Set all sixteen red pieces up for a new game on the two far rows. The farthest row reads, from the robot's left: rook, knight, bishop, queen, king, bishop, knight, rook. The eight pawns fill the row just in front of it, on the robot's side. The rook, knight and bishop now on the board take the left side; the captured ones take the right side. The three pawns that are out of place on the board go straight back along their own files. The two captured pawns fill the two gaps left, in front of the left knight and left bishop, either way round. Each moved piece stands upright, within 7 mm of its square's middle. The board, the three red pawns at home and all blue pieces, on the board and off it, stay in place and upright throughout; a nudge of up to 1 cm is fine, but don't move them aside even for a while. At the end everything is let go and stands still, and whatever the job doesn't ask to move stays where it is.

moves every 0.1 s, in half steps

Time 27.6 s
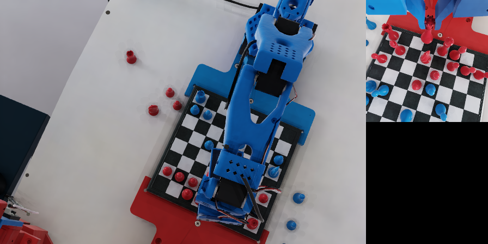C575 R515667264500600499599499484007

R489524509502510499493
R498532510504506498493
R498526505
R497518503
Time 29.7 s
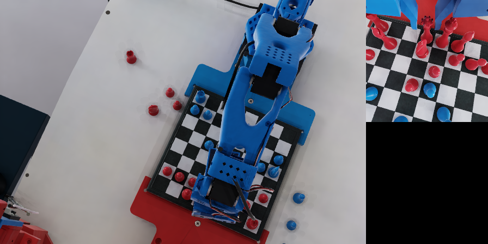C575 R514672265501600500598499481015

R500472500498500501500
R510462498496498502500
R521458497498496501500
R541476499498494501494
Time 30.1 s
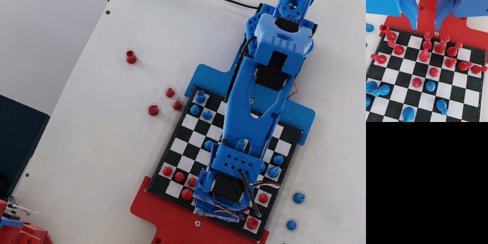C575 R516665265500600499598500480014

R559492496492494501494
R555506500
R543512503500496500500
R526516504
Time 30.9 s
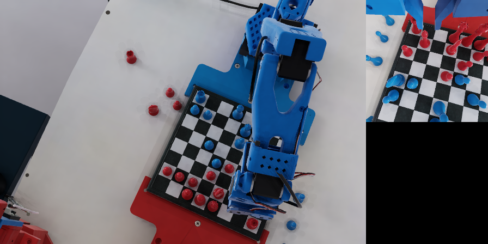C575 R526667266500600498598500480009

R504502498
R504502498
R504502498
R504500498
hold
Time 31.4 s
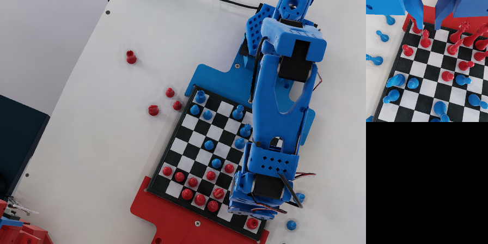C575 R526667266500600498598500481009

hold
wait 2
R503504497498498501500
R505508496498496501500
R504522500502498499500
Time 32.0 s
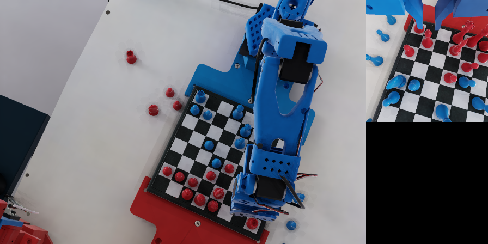C575 R527669265500600497598500482009

R502530504
R500526504504500498500
R501516506
R502508504
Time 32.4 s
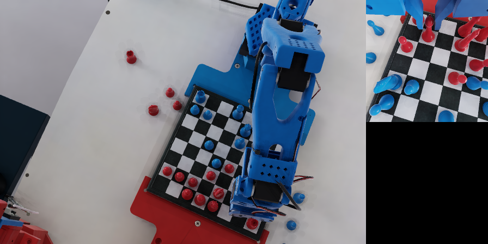C575 R527673265500600498598500482009

R500502500500498500490
R499498498498500501490
R499498498498500501495
R498500501500500500495
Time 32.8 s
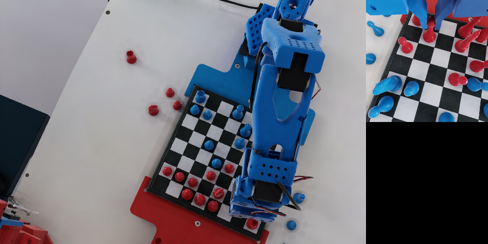C575 R527673265500600497598500482005

R500488500500500500495
R499476498498500501495
R498480501
R501482502
R501488502
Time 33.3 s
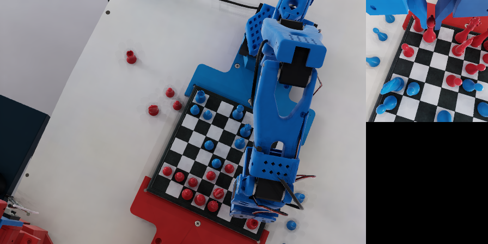C575 R527670265499600496598500482005

R499494503
hold
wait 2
R486502498504512498495
R471506493504524498495
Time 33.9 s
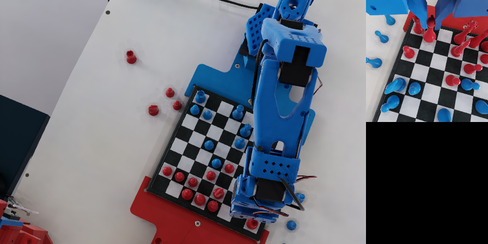C575 R526669264500600496598500479005

R467506489502528499495
R471504493504528498495
R478504494502524499495
R479508496502520499495
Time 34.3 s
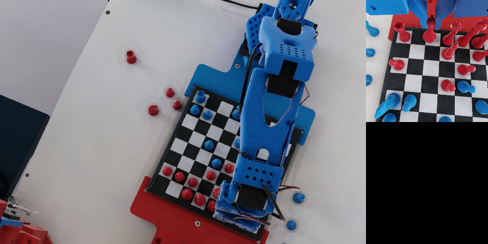C575 R521670262500600497593499462005

R485514500504514498495
R489514500504512498495
R495512498500508500495
R493508494
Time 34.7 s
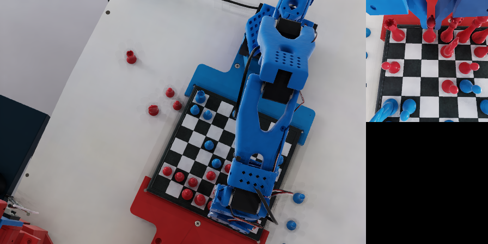C575 R520672262500600499590499457005

R495506498
R494502501
R494500501
R496500500
R496500500
R494502501
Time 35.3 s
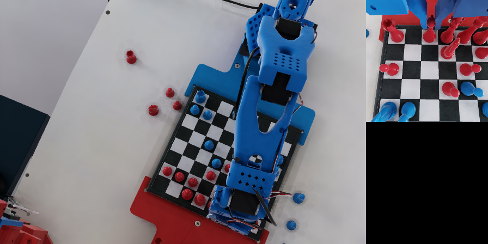C575 R519673262500600499590499457005

hold
hold
hold
hold
R500500500498500501514
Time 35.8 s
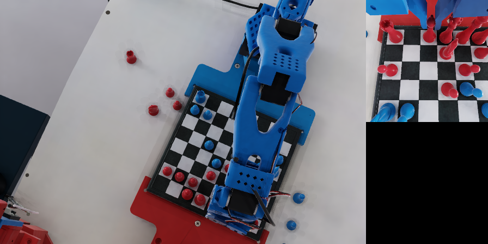C575 R519673262500600499590499456006

R500500500500500500506
hold
hold
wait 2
R499484498496500502500
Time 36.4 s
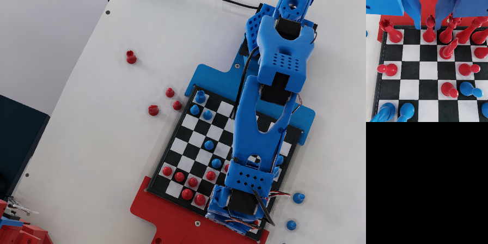C575 R519673262500600499590499456011

R498470496495500502500
R499456498
R498448501496502502500
R491464515494518501500
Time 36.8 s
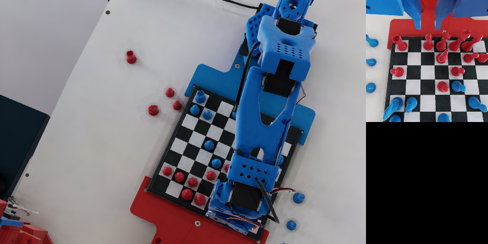C575 R519665262499600496589499454011

R485486526494532501500
R490510533499530498500
R493518529502524499500
R495516518502516499500
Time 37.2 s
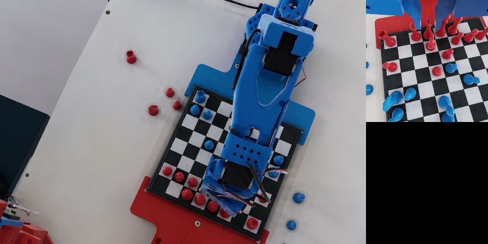C575 R517666268499600496578498438011

R497510508498508501500
R498504501
hold
hold
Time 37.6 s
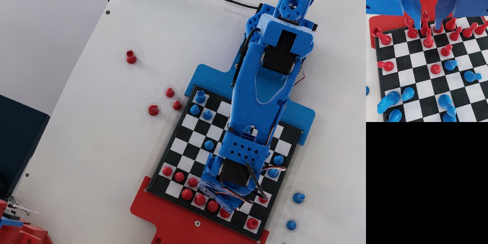C575 R516668269499600496576498435011

hold
R500512500502514499500
R497526499503530497500
R499532503504520498500
R501532506504506498500
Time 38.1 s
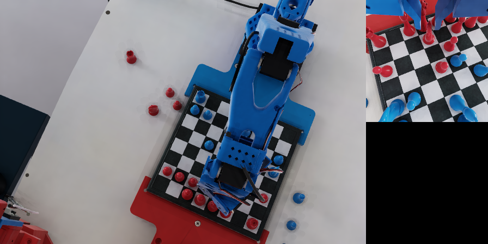C575 R516672268499600496567498426011

R502520505
R502512505
R500504500500500500488
R501502497498500501488
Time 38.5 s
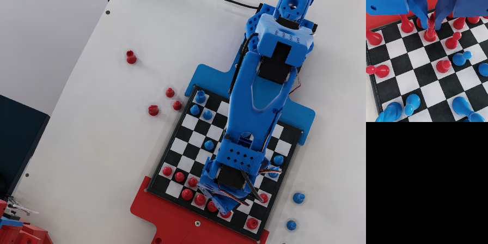C575 R516673268499600496566497425004

R500500500500500500495
hold
R500488500500500500500
R499474498
R499468498498500501496
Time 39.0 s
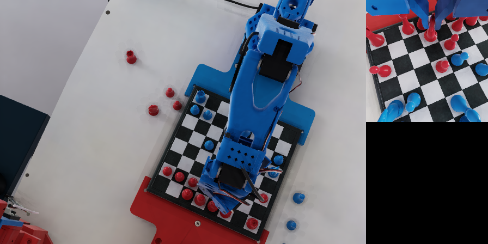C575 R516671269499600496566498425004

R499466494
R502466499
R502464505502500499497
R502478505
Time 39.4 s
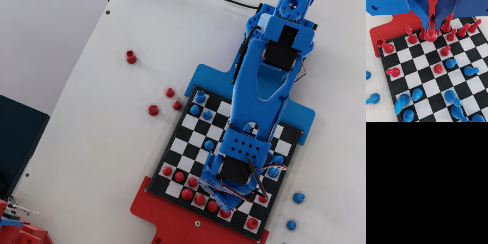C575 R516665269499600496566498425004

R501494502
hold
hold
R509492490500508500497
R519484479499516498496
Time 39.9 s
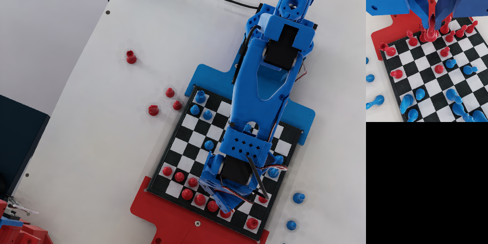C575 R516663267499600495561497421004

R526488469499530498496
R530494463501542497497
R527502466503540497497
R524506470501534497497
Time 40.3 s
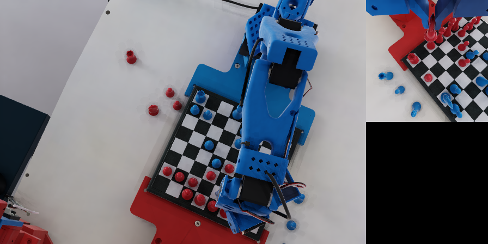C575 R520661260499600495536495407004

R518528481504528498497
R511544486504520498497
R508548494504510498496
R506540499
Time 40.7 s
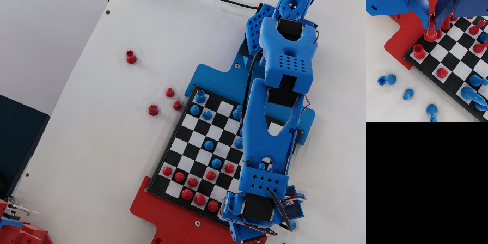C575 R522669258500600497523497403004

R505532502
R505526502
R506518499
R505512498498498501497
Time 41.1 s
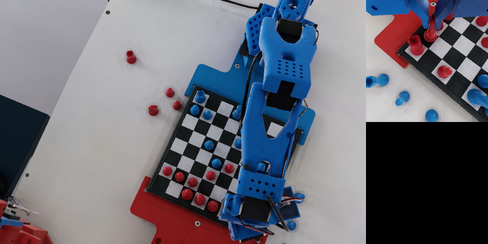C575 R522673259500600498523498403004

R505506498
R506504499
R507502501
R504502500
R504502500
R504500500
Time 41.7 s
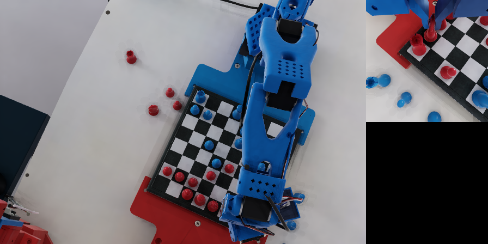C575 R522673258500600496523497403004

hold
hold
hold
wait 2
R500502500500500500514
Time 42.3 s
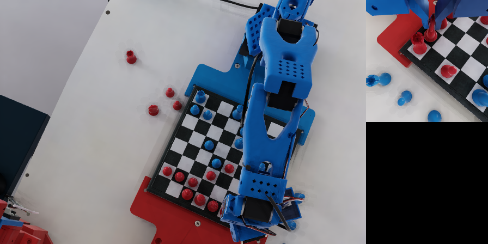C575 R522673258500600496524497403004

R500500500500500500507
hold
hold
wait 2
R499486498
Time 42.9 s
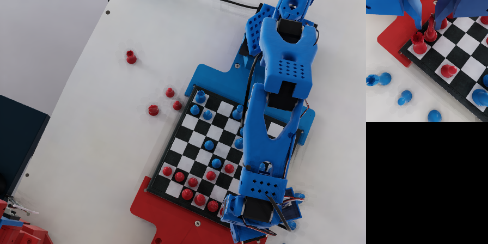C575 R522673258500600497524497403011

R497470497498500501500
R488458503496496502500
R482450508495492502500
R477466523497476503500
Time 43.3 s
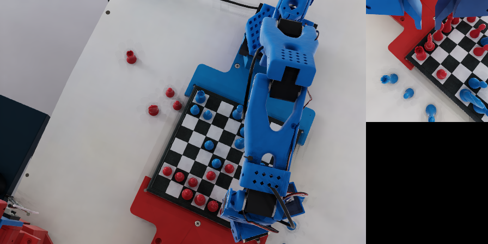C575 R522667258499600494527495404011

R473480534499464503500
R472498545502456504500
R472510550503452503500
R475516548505458502500
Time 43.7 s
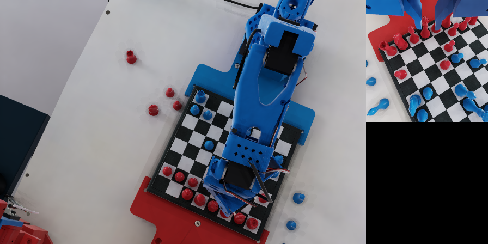C575 R516666269500600497559498419011

R478512540503464501500
R481510532504472500500
R485510524504478498500
R491514515502486499500
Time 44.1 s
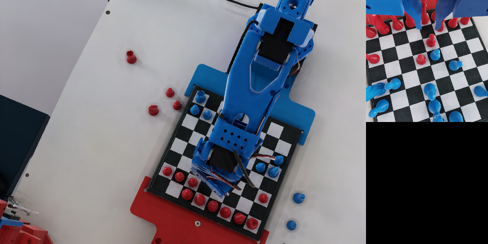C575 R513669275501600500574500432011

R496516511502492499500
R498510505
R496502502
hold
